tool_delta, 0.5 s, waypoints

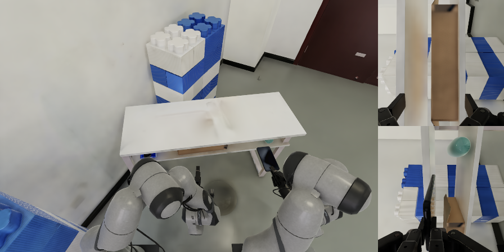R 466 988 477, -31 0 95, 1 100 0, 11. L 41 1058 510, 6 0 100, 0 100 0, 88. Camera 1706, -1 78 63, 100 1 0

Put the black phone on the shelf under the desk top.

R502580520500499501489 L500500500500500500501
